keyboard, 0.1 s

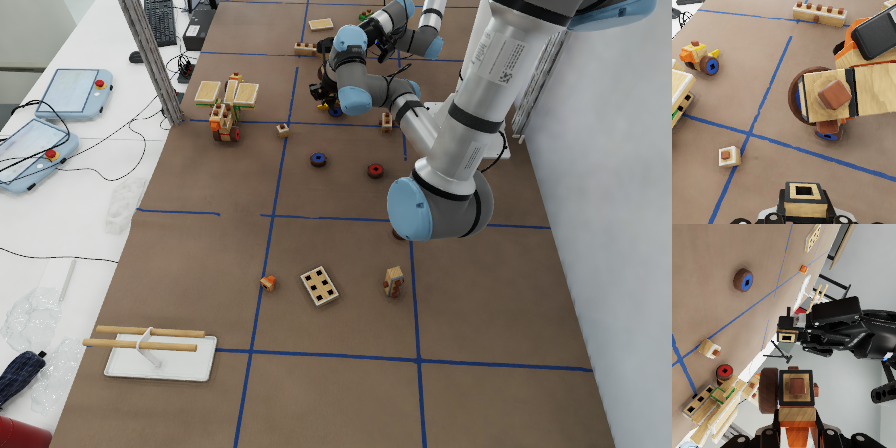R -7 773 1166, -74 16 -65, 23 -85 -47, 31. L -24 841 1051, -18 89 42, 97 8 24, 32. Camera 1007, 0 82 58, 100 0 0

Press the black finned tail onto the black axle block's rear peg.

R> x31 L> r3 w4 x31
